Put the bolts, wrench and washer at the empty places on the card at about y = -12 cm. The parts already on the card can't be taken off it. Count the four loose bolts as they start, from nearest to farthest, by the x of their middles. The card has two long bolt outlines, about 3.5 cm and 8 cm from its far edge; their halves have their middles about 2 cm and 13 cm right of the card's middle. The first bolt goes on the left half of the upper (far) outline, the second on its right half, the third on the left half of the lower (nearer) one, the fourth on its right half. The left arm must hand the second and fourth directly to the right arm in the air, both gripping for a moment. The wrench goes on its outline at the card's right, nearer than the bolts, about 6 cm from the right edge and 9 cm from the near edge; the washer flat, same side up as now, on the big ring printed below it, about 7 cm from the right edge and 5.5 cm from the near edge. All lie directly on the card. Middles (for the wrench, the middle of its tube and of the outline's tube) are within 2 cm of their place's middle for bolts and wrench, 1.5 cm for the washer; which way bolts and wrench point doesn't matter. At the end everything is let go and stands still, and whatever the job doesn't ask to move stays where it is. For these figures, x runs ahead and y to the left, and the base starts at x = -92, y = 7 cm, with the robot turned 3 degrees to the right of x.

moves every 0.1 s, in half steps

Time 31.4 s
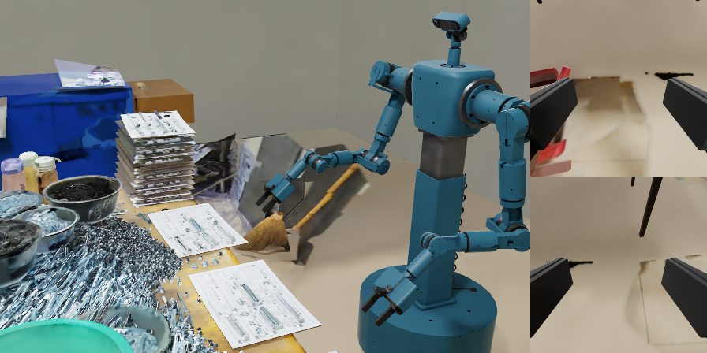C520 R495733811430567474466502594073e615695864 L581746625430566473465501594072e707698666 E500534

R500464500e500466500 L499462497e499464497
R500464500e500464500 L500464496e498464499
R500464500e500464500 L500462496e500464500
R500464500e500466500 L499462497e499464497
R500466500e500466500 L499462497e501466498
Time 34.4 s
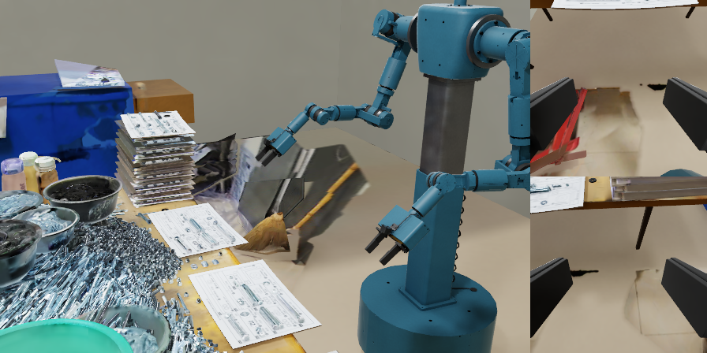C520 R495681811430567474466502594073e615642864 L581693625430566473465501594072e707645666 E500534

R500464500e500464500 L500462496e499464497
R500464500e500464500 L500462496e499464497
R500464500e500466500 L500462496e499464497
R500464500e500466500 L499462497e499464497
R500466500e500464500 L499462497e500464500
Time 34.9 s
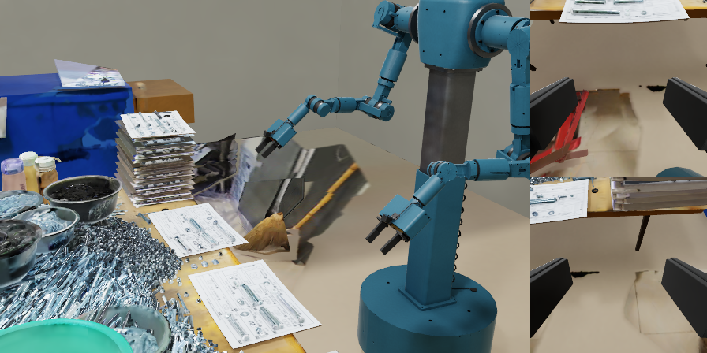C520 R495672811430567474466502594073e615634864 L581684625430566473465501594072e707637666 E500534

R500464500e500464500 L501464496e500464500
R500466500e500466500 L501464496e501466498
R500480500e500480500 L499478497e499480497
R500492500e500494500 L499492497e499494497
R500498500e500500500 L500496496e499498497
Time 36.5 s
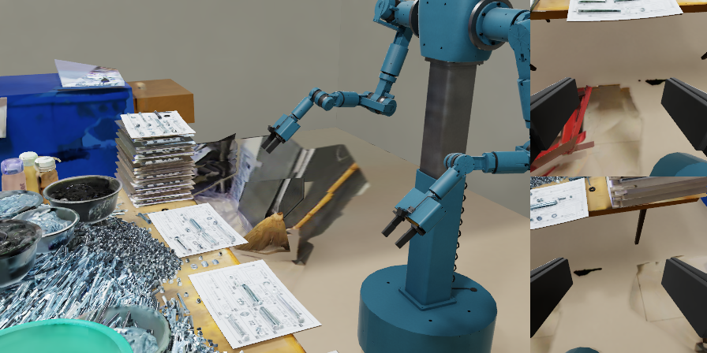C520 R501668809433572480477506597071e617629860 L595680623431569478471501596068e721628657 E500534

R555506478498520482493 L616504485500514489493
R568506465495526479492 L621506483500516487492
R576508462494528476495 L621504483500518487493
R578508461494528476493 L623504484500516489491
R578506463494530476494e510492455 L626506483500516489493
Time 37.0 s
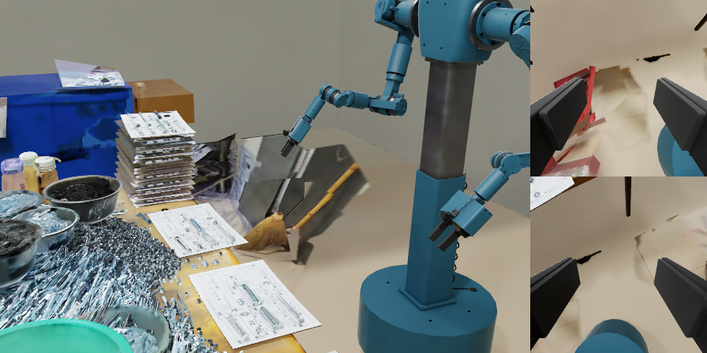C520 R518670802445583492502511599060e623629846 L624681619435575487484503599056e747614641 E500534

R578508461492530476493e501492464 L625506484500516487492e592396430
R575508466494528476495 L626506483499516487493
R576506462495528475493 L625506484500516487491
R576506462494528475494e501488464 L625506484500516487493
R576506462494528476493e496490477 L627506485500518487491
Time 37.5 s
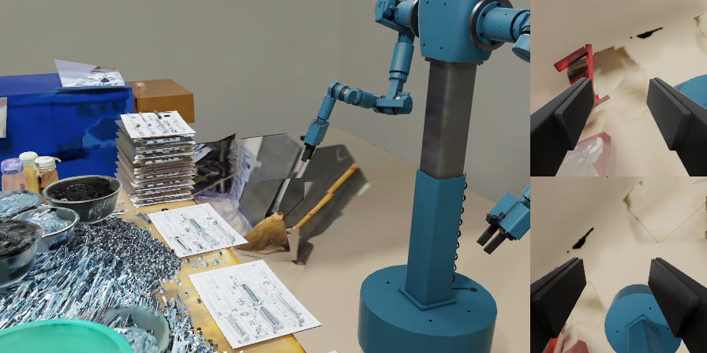C520 R543674792468595500537512592049e625626833 L660681614442582498501503600043e769582623 E500534

R575506466496528477494 L627506485500518487493
R577506465496530477493 L627506485500516487492
R578506463494528476495e506490472 L627506485500516487493
R571506464494526476494e496494488 L627506485500516487491
R559506473497522480495 L626506487500516487493
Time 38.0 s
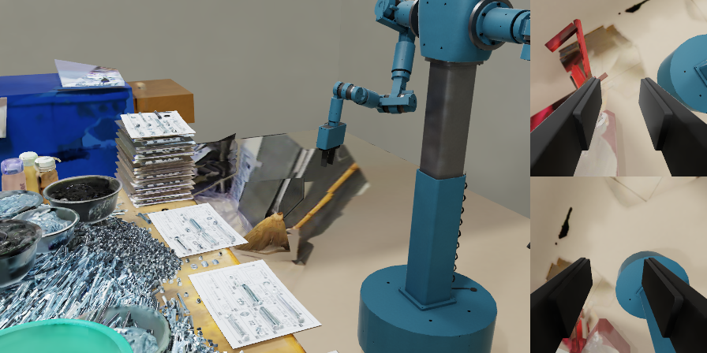C520 R563676784490600502562505578040e627624826 L693682610451587507517502599030e773555613 E500534

R549504478497518484495 L609506489500514489493
R540504479496516488500 L595504492502512490495
R528502487496510492500e489502513 L566502495501508492500
R520500492500506496500e482504519 L542502496500506496500e502486501
R505500498 L520500499
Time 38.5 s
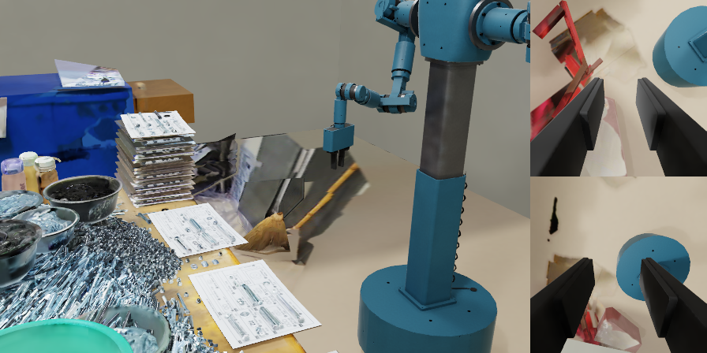C520 R571677779499600500571501570036e627623825 L711683608457590511526501597026e772545609 E500534

L504500500
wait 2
B505501499
B510502498
B515504496
B518505496
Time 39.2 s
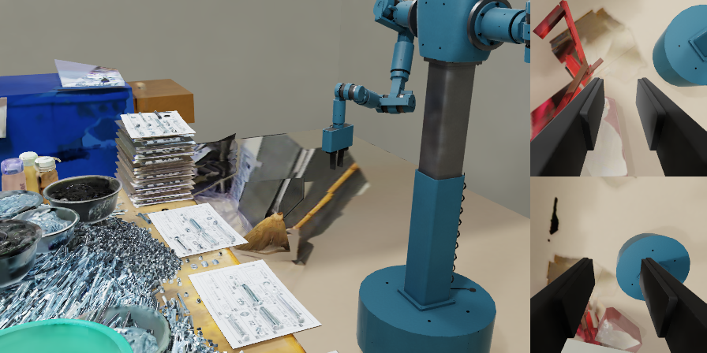C520 R570677778500600500571500570036e625623825 L710683606457590511526501597026e770545608 E500534

B519505495
B519505495
B518505495
B518505495
B518506495
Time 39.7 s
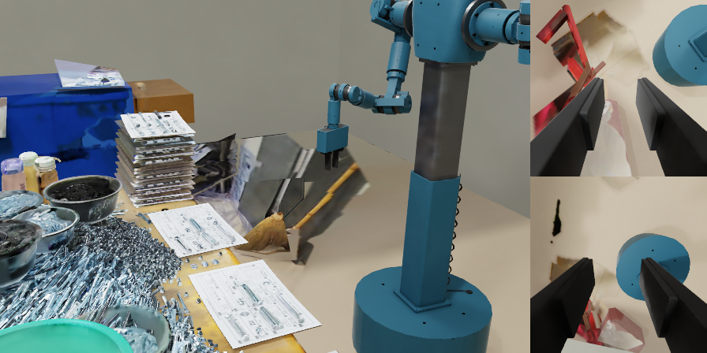C520 R565677776500600500572500569036e621623822 L703683603457590511527501596026e763545604 E500534

B518506495
B519506495
B519505495
B519505495
B519505495
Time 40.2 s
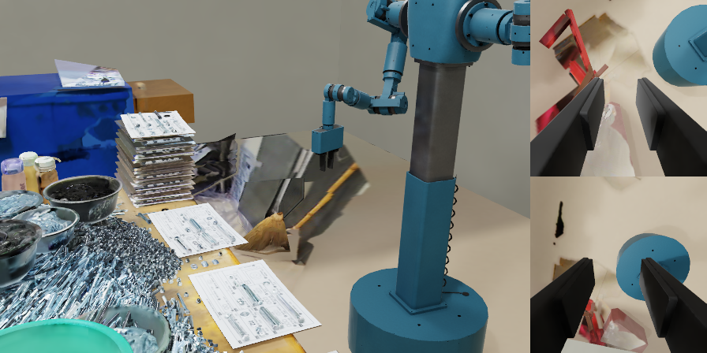C520 R560677774500600500573500568036e616623819 L696683599457590512528501596026e756545599 E500534

B518505495
B518505495
B518506495
B518506495
B519506495
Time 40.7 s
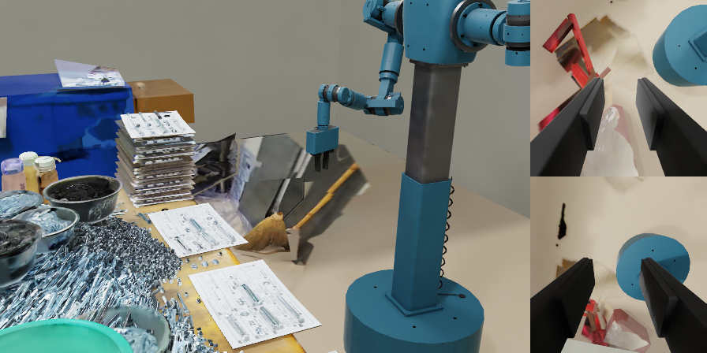C520 R554677772500600500574500567036e611623816 L688683595458590512529501596026e748545594 E500534

B519505495
B519505495
B519505495
B518505495
B518506495
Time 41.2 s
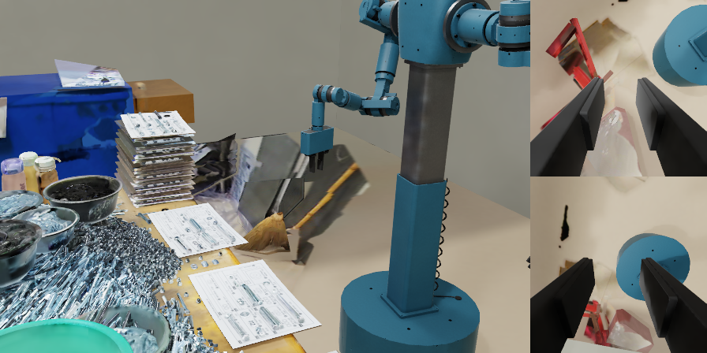C520 R549677770500600500575500567036e606623813 L681683591458590513531501595026e740545590 E500534

B518506495
B518506495
B519505495
B519505495
B519505496
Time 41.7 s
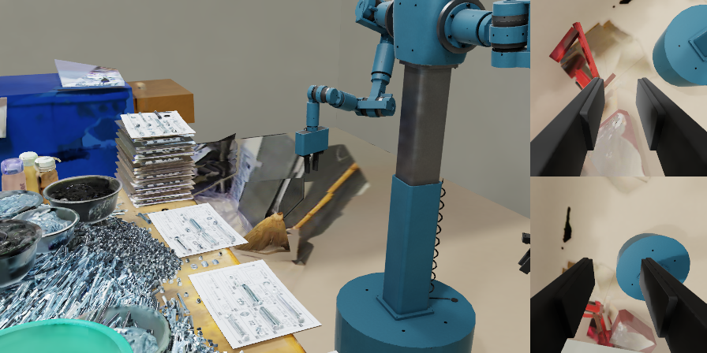C520 R544677768500600500575500566036e602623811 L673683588458590513532501595026e733545585 E500534

B519505495
B518506495
B518506495
B518506495
B518505495
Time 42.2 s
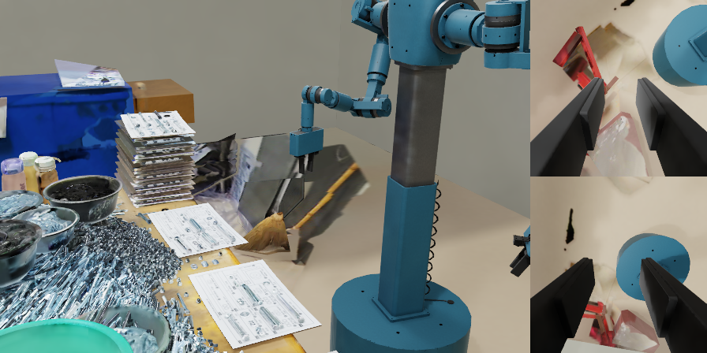C520 R539677766500600500576500565036e597623808 L667683584458590514533501594026e727545582 E500534

B519505495
B519505495
B519505495
B519506495
B518506495
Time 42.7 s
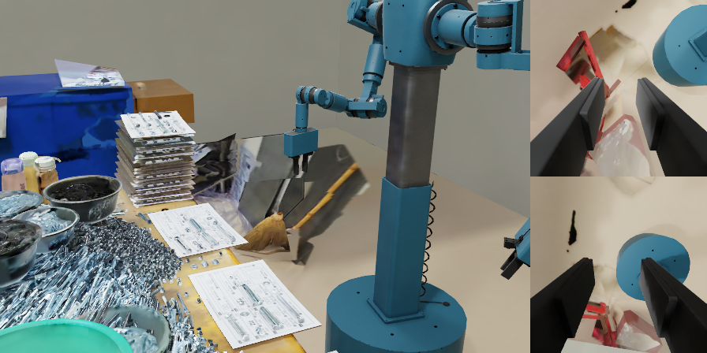C520 R533677764500600500577500564036e592623805 L658683581458590514534501594026e718545577 E500534

B518506495
B518506496
B518505495
B518505495
B518505495
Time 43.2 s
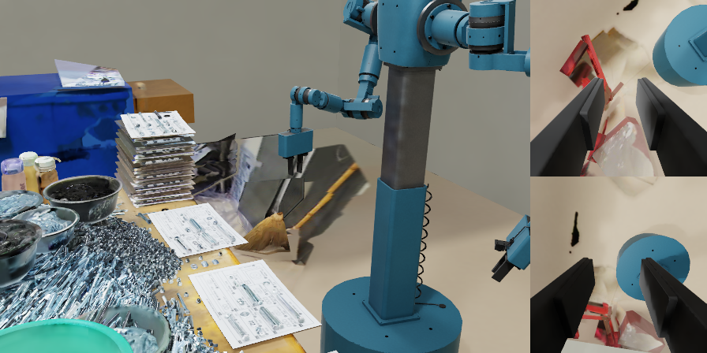C520 R528677762500600500578500563036e587623803 L651683577458590515535501594026e711545573 E500534

B519505495
B519506495
B519506495
B519506495
B518505495
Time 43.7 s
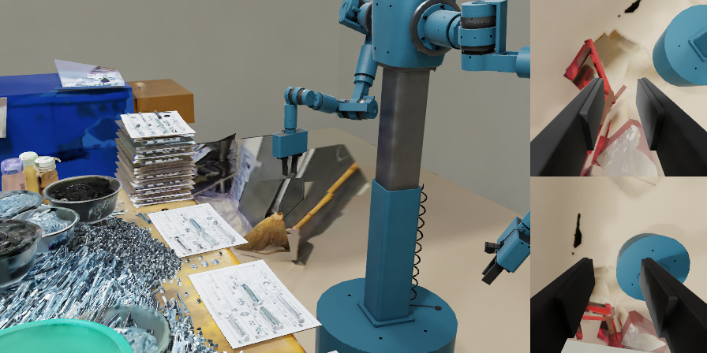C520 R523677760500600500578500562036e582623800 L643683574459590515536501593026e703545569 E500534

B518505495
B518505495
B518506495
B518506495
B519506495
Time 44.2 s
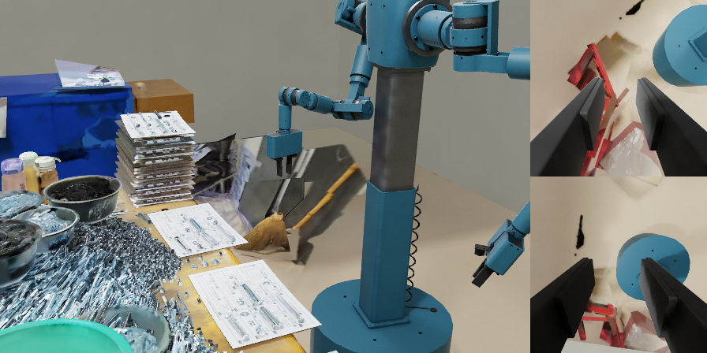C520 R518677759500600500579500561036e578623798 L636683571459590516537501593026e696545565 E500534

B519505495
B519505495
B518505496
B518506495
B518506495
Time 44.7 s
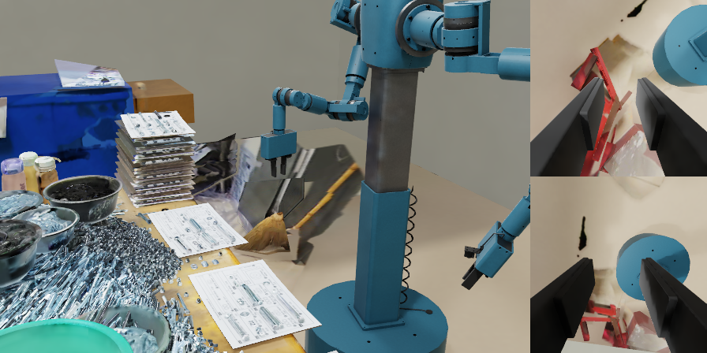C520 R512677757500600500580500560036e573623796 L628683568459590516538501592026e688545562 E500534

B518506495
B519505495
B519505495
B519505495
B518505495
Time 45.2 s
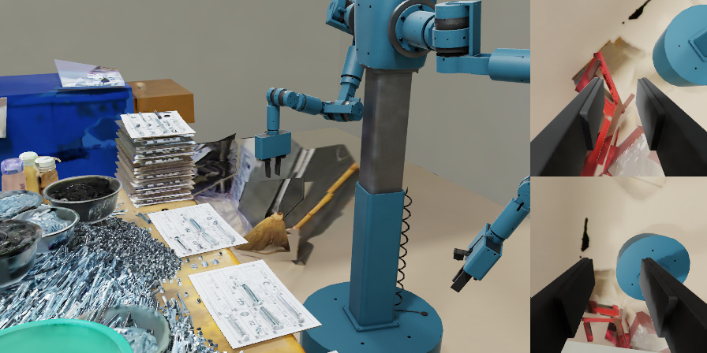C520 R507677756500600500581500559036e568623794 L621683565459590517539501592026e681545558 E500534

B518506495
B518506495
B518506495
B518506495
B518505495
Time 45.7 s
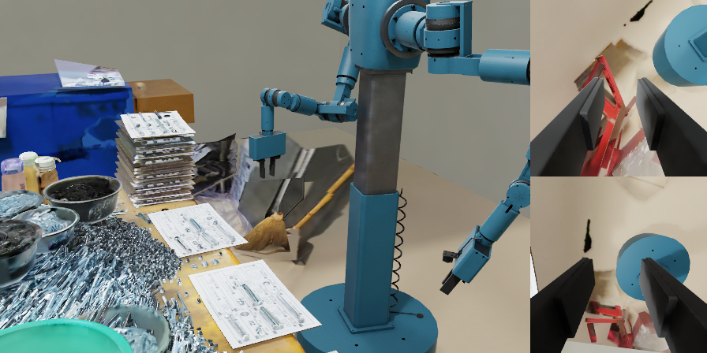C520 R501677754500600500581500558036e563623791 L613683562459590517541501591026e672545554 E500534

B518505495
B518505495
B519505495
B519506495
B519506495
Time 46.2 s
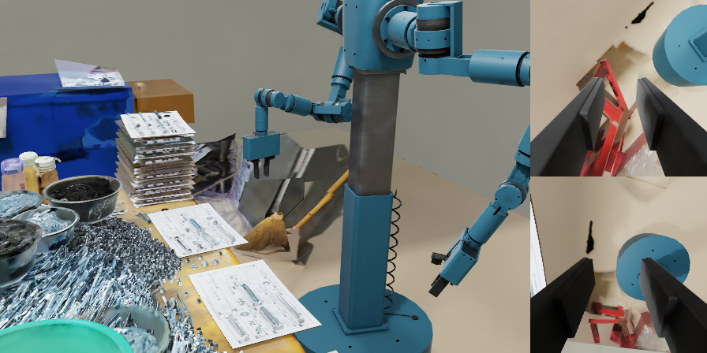C520 R497677753500600500582500557036e558623789 L606683560460590518542501591026e665545551 E500534

B518506495
B518506495
B518505495
B518505495
B518505495
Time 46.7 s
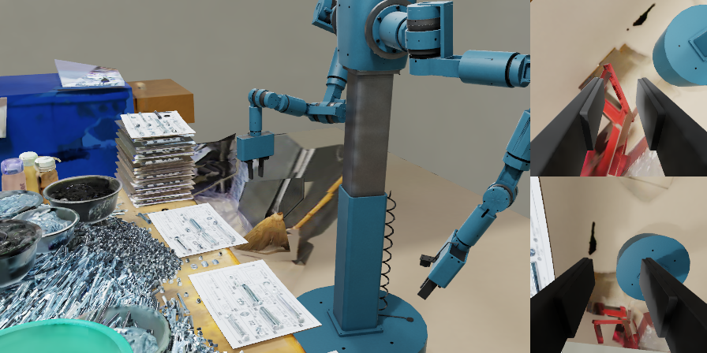C520 R491677751500600500583500556036e553623787 L598683557460590518543501590026e657545548 E500534

B518505495
B518506495
B519506495
B519506495
B519506495
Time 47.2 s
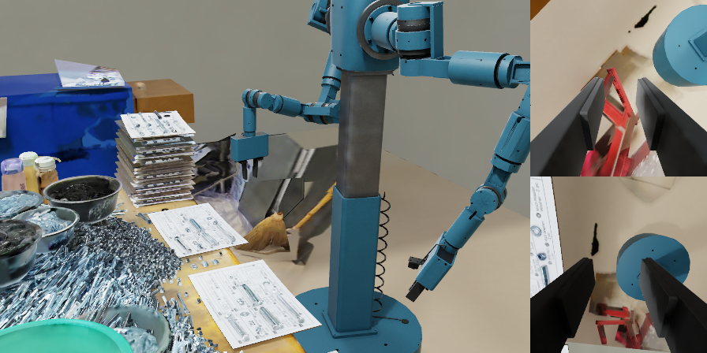C520 R486677750500600500583500555036e548623785 L591683555460590519544501590026e650545545 E500534

B518505496
B518505496
B518505495
B518505495
B518506495
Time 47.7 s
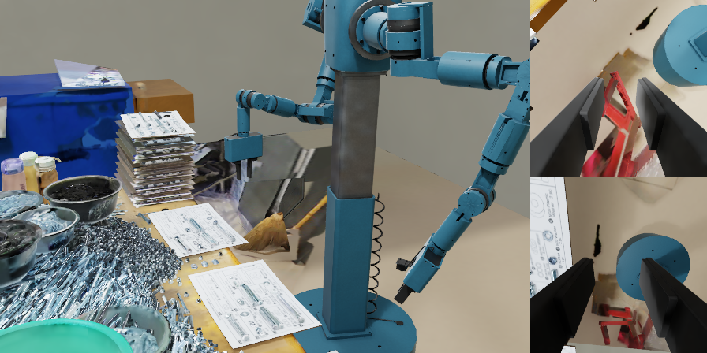C520 R480677749500600500584500554036e543623783 L582683552460590519545501589026e641545541 E500534

B518506495
B518506495
B519506495
B519505495
B519505495
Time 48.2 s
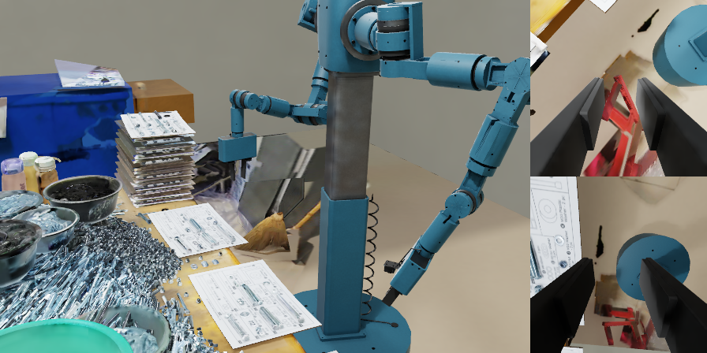C520 R474677747500600500585500553036e538623781 L574683549460590520546501589026e633545538 E500534

B518505495
B518505495
B518505495
B518505495
B518506495
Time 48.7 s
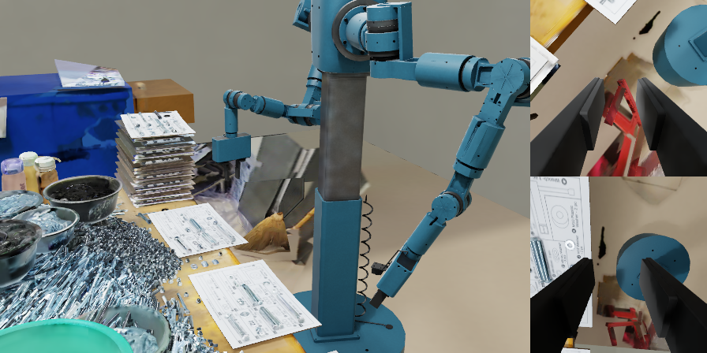C520 R469677746500600500585500552036e533623779 L566683547461590520547501588026e625545535 E500534

B518506495
B518506495
B518505495
B519505495
B519505495
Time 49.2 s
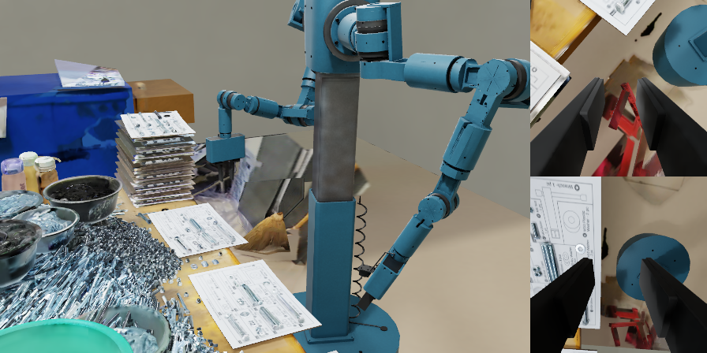C520 R463677745500600500586500551036e528623777 L559683545461590521548501588026e617545532 E500534

B519505495
B518505495
B518505495
B518505495
B518505495
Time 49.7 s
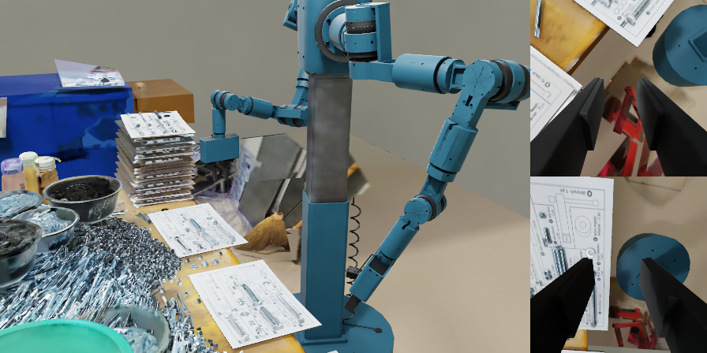C520 R458677744500600500587500550036e523623775 L551683543461590521549501587026e609545529 E500534

B519505495
B519505495
B519505495
B518505495
B518504495
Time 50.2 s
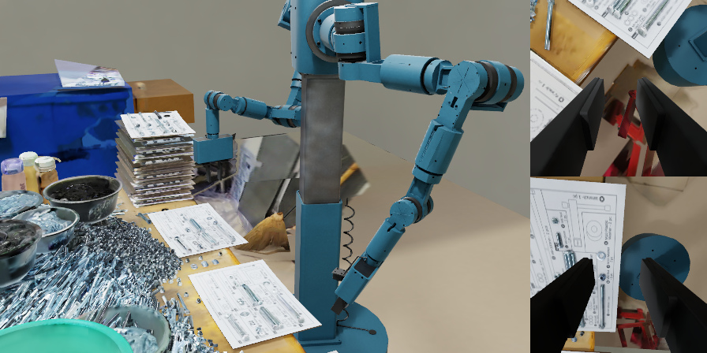C520 R452677743500600500587500549036e517623774 L543683541461590522550501586026e601545526 E500534

B518504496
B518504496
B519504495
B519504495
B519504495
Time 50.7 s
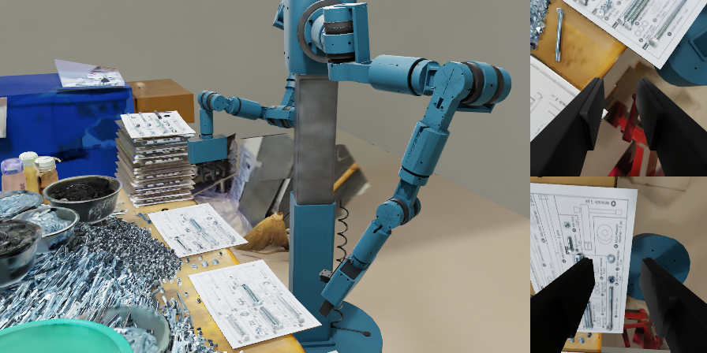C520 R447677742500600500588500548036e512623772 L535683539462590522551501586026e593545524 E500534

B519503495
B519503495
B519503495
B519503495
B519503495
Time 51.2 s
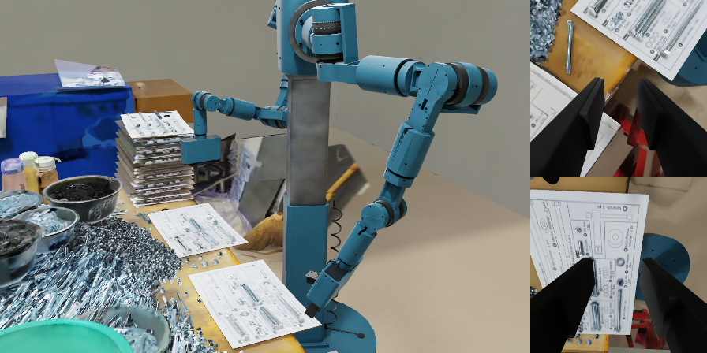C520 R441677741500600500588500547036e507623770 L527683537462590523552501585026e585545521 E500534

B519503495
B519503495
B519503495
B519504495
B518504495
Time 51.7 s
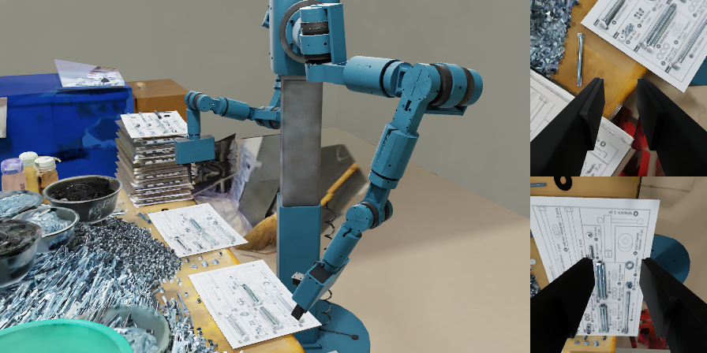C520 R436677741500600500589500546036e502623769 L519683535462590523553501585026e577545519 E500534

B518504495
B518503495
B519503495
B519503495
B519503495
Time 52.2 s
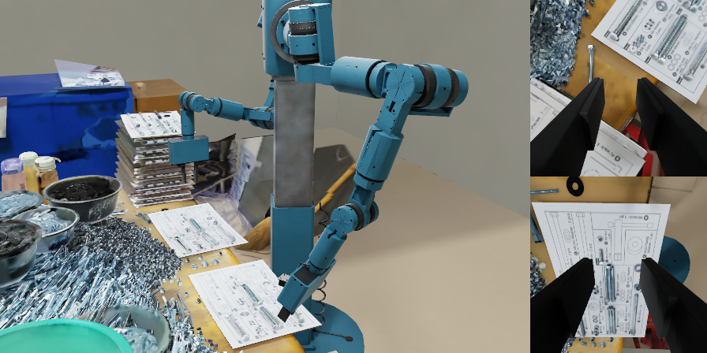C520 R430677740500600500589500545036e497623767 L511683533463590523554501584026e568545516 E500534

B519503495
B519503495
B519503495
B519503495
B519504495
